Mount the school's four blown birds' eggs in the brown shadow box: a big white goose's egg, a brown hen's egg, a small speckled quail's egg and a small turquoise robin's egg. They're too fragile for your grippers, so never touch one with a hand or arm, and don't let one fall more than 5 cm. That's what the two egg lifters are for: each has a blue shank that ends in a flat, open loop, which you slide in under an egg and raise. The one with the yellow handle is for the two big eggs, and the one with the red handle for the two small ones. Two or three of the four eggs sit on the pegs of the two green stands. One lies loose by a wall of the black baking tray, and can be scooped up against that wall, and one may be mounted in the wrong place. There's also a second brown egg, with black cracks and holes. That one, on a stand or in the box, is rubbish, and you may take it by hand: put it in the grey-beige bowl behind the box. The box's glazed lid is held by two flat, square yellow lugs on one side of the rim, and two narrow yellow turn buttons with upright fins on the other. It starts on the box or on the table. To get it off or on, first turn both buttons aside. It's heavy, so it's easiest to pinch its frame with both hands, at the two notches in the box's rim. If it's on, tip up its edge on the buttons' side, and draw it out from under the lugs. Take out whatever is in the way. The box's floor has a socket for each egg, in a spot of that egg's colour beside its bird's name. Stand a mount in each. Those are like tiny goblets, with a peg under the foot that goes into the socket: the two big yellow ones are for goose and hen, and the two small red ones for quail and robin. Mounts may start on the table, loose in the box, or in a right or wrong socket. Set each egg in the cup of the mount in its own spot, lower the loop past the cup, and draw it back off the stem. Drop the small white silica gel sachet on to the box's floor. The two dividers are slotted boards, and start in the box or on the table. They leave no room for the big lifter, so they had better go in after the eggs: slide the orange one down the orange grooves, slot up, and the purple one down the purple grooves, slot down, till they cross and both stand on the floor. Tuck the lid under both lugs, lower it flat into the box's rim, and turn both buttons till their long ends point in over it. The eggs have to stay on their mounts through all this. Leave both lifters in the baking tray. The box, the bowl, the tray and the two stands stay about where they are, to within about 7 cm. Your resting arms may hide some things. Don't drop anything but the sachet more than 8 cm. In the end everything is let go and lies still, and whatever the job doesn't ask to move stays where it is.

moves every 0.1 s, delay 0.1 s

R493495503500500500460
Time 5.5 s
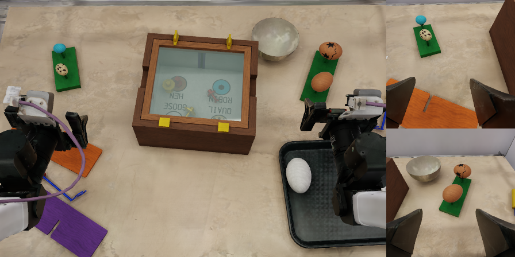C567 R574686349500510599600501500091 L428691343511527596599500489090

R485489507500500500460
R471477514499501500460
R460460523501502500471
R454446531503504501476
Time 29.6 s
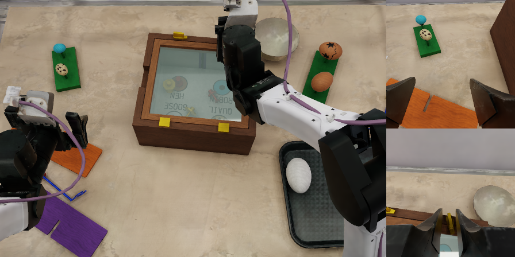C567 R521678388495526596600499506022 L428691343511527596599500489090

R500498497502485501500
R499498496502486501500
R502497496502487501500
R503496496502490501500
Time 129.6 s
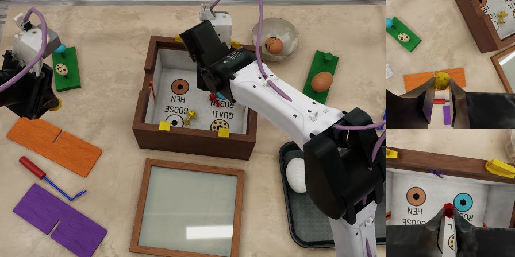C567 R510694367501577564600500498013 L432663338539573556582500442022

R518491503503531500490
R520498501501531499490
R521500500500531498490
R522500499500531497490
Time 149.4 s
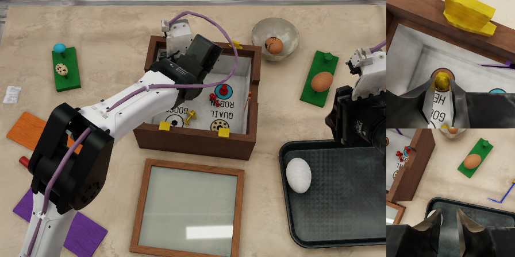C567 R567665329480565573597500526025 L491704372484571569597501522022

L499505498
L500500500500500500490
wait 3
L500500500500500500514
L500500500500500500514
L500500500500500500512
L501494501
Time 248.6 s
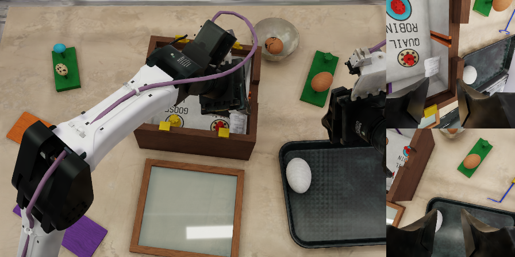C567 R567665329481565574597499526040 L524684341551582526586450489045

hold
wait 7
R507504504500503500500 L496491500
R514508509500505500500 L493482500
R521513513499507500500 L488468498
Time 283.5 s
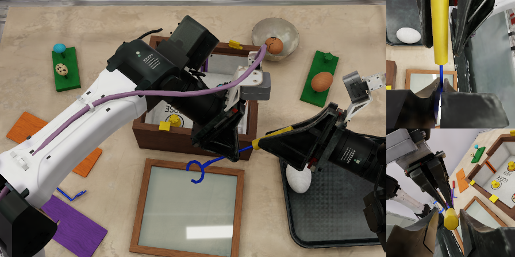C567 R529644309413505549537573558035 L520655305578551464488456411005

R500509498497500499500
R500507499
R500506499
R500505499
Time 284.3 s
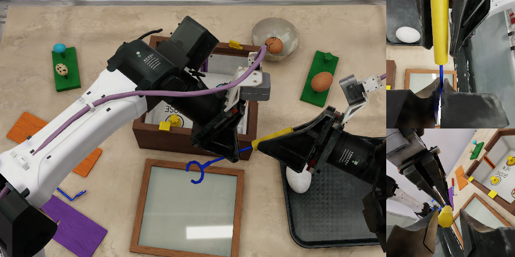C567 R529647309413507549537575555035 L520655305578551464488455411005

R500499500501500500464
R500499500501500500464
R500499500500500501477
R501499501500500500484
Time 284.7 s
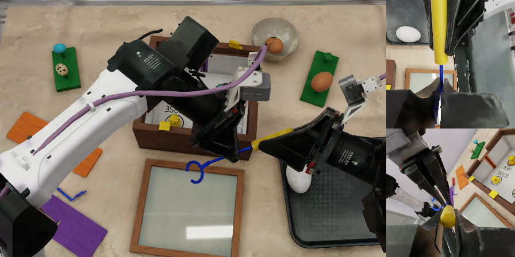C567 R529647309413507548537575556017 L520656305578552464488455411005

R501499501500500500484
R501499501500500500484
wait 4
L500499500500500500526
L500499500500500500526
L500499500500500500523
hold
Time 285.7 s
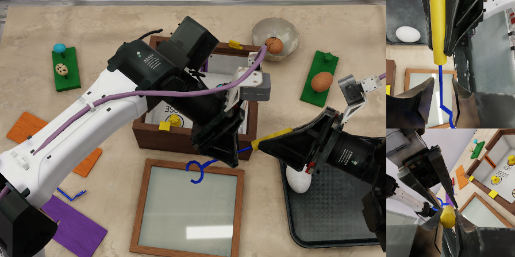C567 R529647309413507548537575555017 L520656305578552464488455411029

R500498500
R500498500
R500498500
R500498500
R500498500
R500498500
R500498499
R500498500
R500498500
hold
R500498499
R499498499
hold
R499498499
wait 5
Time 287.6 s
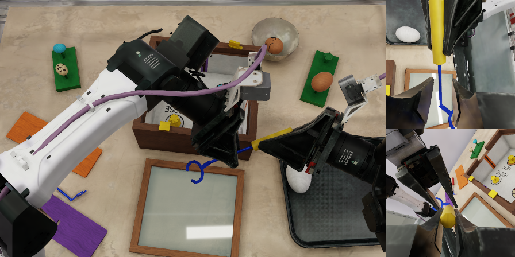C567 R529647309413507548537575555017 L520655305578551464488455411029

hold
hold
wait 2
L492496505
L484491509
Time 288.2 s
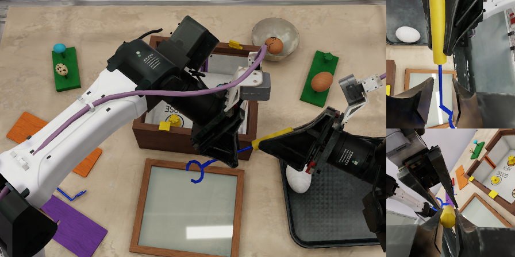C567 R529647309413507548537575555017 L520655305578552464488455411029

L472486514501498500500
L462484517501497500500
L457493515501492502500
L457497510503489503500
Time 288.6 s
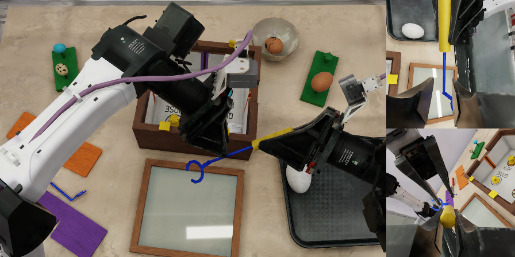C567 R529647309413507548537575555017 L514652309578553466492455411029

R509502505499503499490 L459500504505486503500
R518504510498505497490 L460499505508483504500
R526507514497507494490 L462499512511481504500
R530510515496508493490 L463503517511479505500
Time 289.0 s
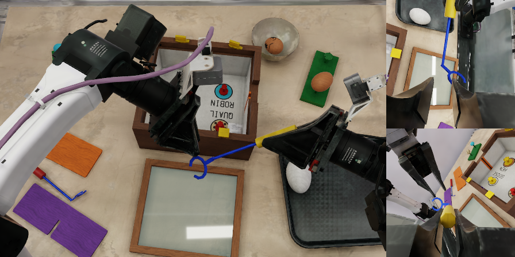C567 R532647311415508552540574554017 L502653310579556476504455411029

R530515513495506492490 L463508519510478506500
R530519512493505492490 L462510520509477506500
R530520512492505492490 L462509520509477506500
R529518511493505492490 L461508520510477506500
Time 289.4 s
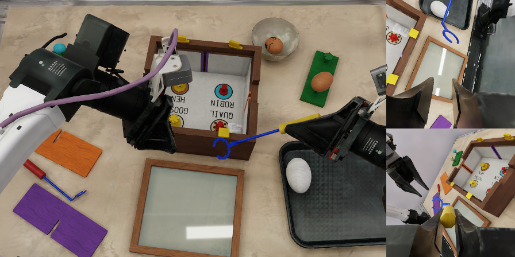C567 R543648317423516561552572547017 L491654312579561494523461411029

R529518509493504492490 L461507520510477506500
R529517509493504492490 L460508520510477506500
R530517510493505493490 L459508520509477507500
R529517510493505493490 L459509520509477507500
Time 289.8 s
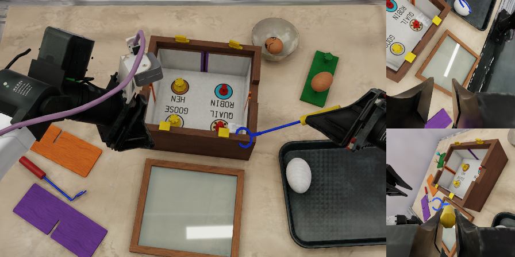C567 R553651322431526567562569538017 L480656315576564513542468415029

R529518510493505493490 L459509520509477507500
R530517511493506493490 L458510519509477507500
R532517512494507493490 L457509519510477507500
R533517513494508492490 L457508519510476507500
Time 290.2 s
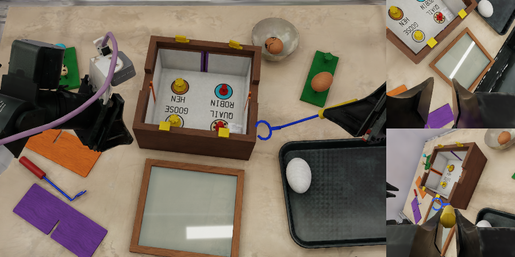C567 R563654327438534571569565530017 L469659318568567530559474424029

R533517513494508492490 L457508519510476507500
R533516514494508492490 L457508519509476507500
R533516514493508493490 L456508520509476507500
R534517514493508493490 L456508520509476507500
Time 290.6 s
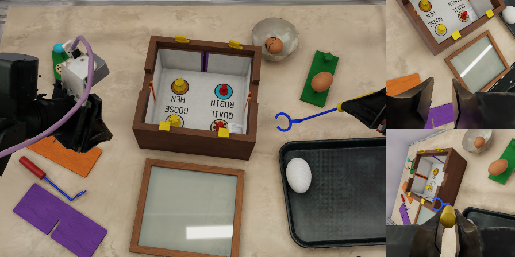C567 R573657332448541575577560521017 L458661321556569546574482436029

R534517513493509493490 L455508519510476508500
R534517513494509492490 L455507518510476508500
R534516513494509492490 L454506518510476508500
R535515514494509492490 L453505519510476508500
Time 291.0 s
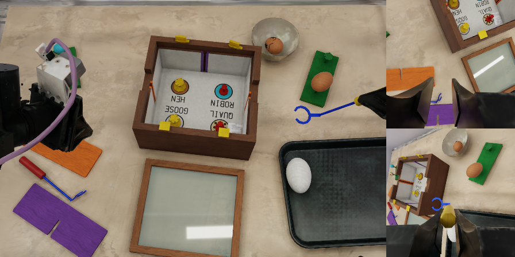C567 R583660337458549577583555511017 L447664324542569558586489451029

R536515515494509493490 L456505518510477507500
R536515514494509493490 L459504517509479507500
R535516514494509493490 L470501513508484505500
R535515513494509493490 L479498511507489504500
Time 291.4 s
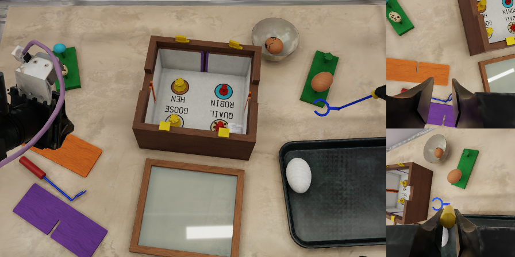C567 R593662342469555578588548501017 L437666326528569567594496466029

R535515514494510492490 L486498509506492503500
R537515514494510492490 L489499507506494503500
R537515514494510492490 L489499506505494502500
R538515515495510492490 L490500505505495502500
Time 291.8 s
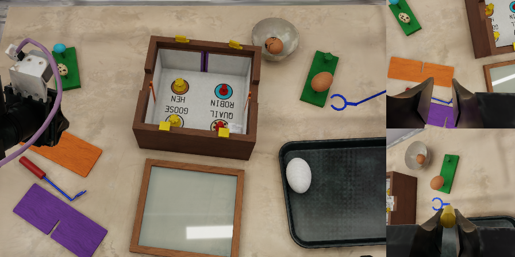C567 R603665347481560577591540491017 L435666328524568570595498470029

R531519523496508494490 L491498505504495502500
R523522529497505496490 L494498504503497501500
R516521529499503497490 L497498503
R510519528
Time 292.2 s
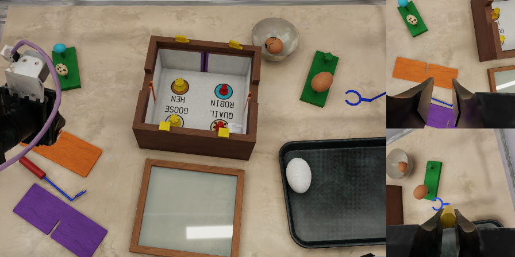C567 R612670353490565575592534482017 L433665329520565573596500473029

R504515526
R503511525
R503509521 L501501499
R500510515
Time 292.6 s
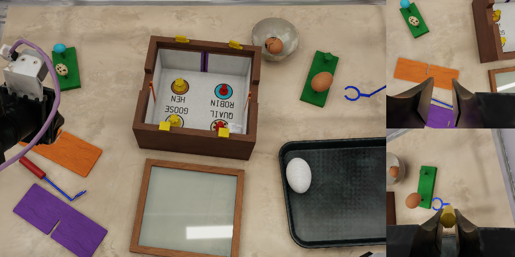C567 R613675359492566575593532482017 L433665329520565573597500474029

R497509511
R495510510
R495510507
R494514504
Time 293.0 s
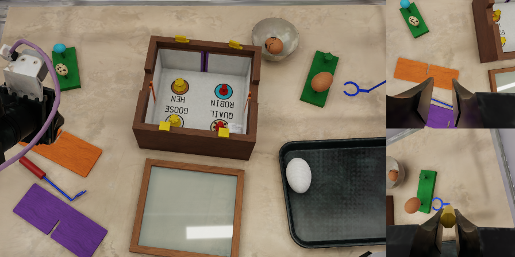C567 R613675362493564576593531482017 L433665329520565573597500474029

R493518502499501503490
R491521501498501503490
R490523499498500504490
R492523497497500504490
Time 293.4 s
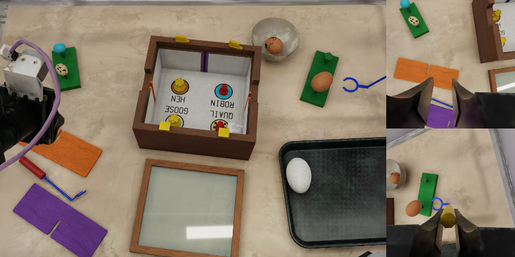C567 R612675363493563577594531483017 L433665329520565573597500474029

R494521497497501504490
R495519497497501503490
R495519497497501504490
R495519497497501504490
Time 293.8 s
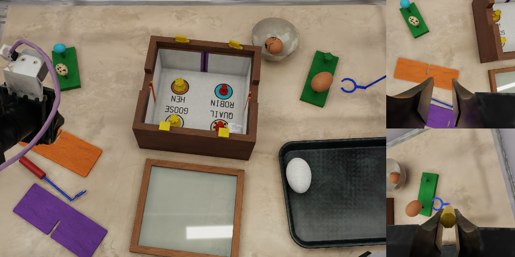C567 R612676363493563577593531483017 L433665329520565573597500474029

R495519497497500504490
R495517497497500503490
R496511498
R497503500
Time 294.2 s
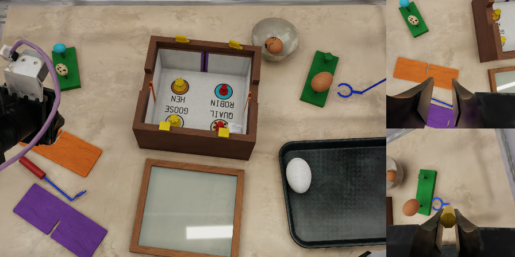C567 R611680362492565576593533481017 L433665329520565573596500474029

R499498501
R500497501
R500498500
hold
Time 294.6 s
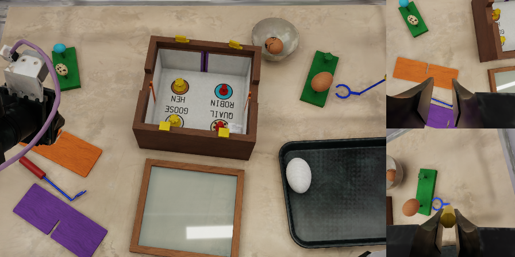C567 R611681363492565576592533481017 L433665329520565573596500474029

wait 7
R496499501
R492499502500498500490
R489499503500497500490
R486499503500496500490
R486499503500496500490
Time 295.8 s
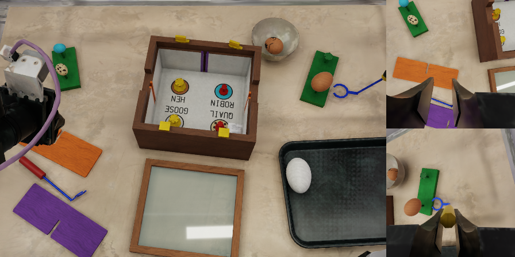C567 R609681363491565576593533483017 L433666329520566573596500474029

R486499503500497500490
R486499503500497500490
R485499503500497500490
R486499503500497500490
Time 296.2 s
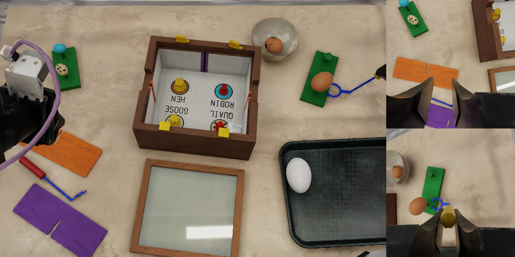C567 R605681364488565575593534486017 L433666329520566573596500474029

R486499503500497500490
R487499503500497500490
R487499502500497500490
R490499502
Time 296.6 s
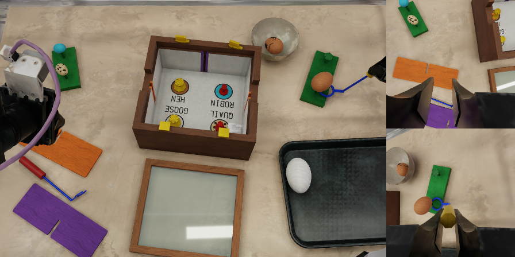C567 R600681365485565575594534490017 L433666329520566573596500474029

R491499501500498500490
R491499501
R491499501500498500490
R490499501
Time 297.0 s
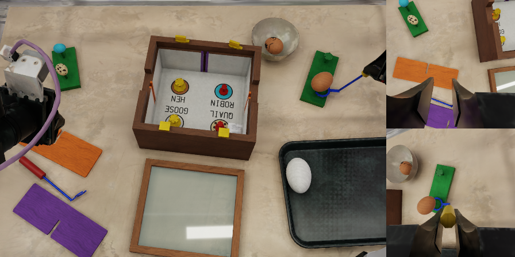C567 R598681366483565574594534492017 L433666329520566573596500474029

R490499501500498500490
R491499501
R494499501
R497499500
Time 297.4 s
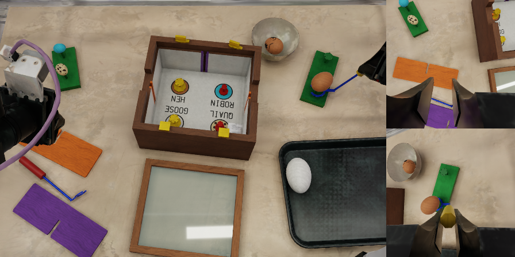C567 R595681366481565574594534494017 L433666329520566573596500474029

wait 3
R501499498
R502499497
R502499497
R502497498
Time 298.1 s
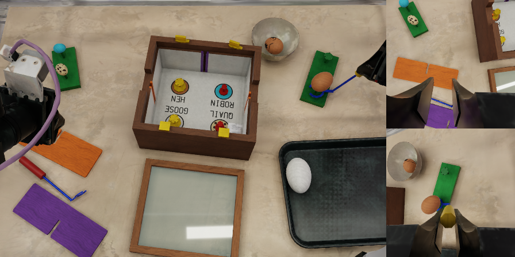C567 R595682366481565573594534494017 L433665329520565573596500474029

R502496498
R503496499
R503496499
R502496499
R502496499
R501496499
R501497499
hold
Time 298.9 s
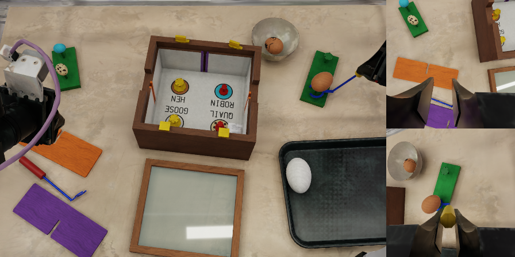C567 R595681366481565574594534494017 L433665329520565573596500474029

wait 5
R499497499501500500490
R499494499502500499490
R500489499503500499490
R500485501504500498490
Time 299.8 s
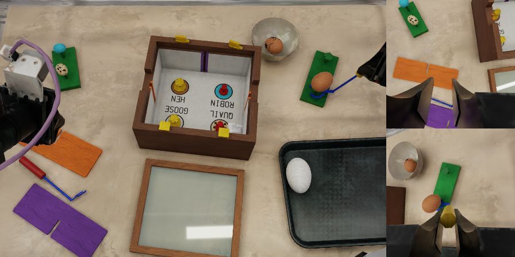C567 R595680365481564574594534494017 L433665329520565573596500474029

R500483501504500498490
R500483501504500498490
R500483501505500498490
R500482500505500498490
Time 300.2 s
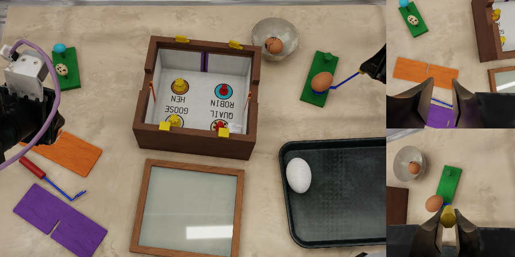C567 R595676365482562576594533496017 L433665329520565573596500474029

R499479500505500498490
R497476500504500498490
R494474501497503501490
R491472502491506503490
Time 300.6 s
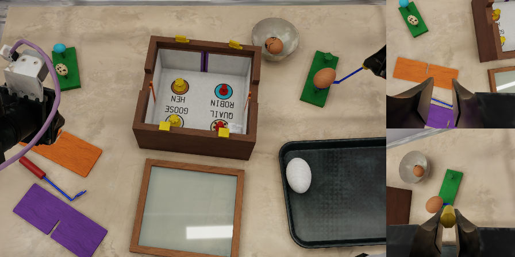C567 R594671364483559579595532497017 L433665329520565573596500474029

R481468505492505503490
R469471508494503502490
R468488505493502502490
R466491503494501501490
